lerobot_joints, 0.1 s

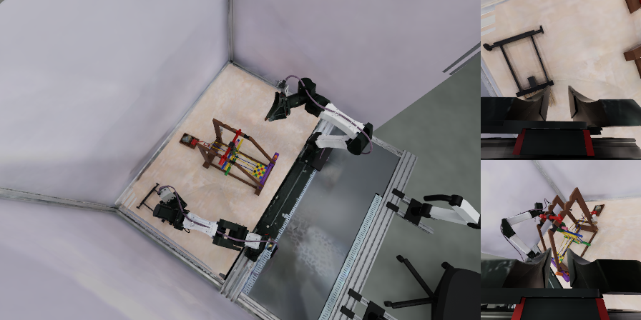R joints -9 55 52 -9 -59 27, 275 -195 329, 62 78 -10, 57 -53 -63, 33. L joints 15 112 80 -20 29 27, 477 369 85, 65 -31 -70, -39 -92 5, 38. Camera 128 300 1298, 15 -24 -96, -84 -54 1
{"right_j1.pos": -9.2, "right_j2.pos": 54.6, "right_j3.pos": 52.0, "right_j4.pos": -9.3, "right_j5.pos": -59.5, "right_j6.pos": 27.4, "right_grip.pos": 37, "left_j1.pos": 14.9, "left_j2.pos": 112.3, "left_j3.pos": 79.7, "left_j4.pos": -19.6, "left_j5.pos": 28.9, "left_j6.pos": 26.8, "left_grip.pos": 43}

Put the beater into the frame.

{"right_j1.pos": -7.6, "right_j2.pos": 53.4, "right_j3.pos": 56.5, "right_j4.pos": -16.7, "right_j5.pos": -54.8, "right_j6.pos": 19.6, "right_grip.pos": 39, "left_j1.pos": 16.6, "left_j2.pos": 115.8, "left_j3.pos": 81.1, "left_j4.pos": -13.4, "left_j5.pos": 21.5, "left_j6.pos": 20.0, "left_grip.pos": 42}
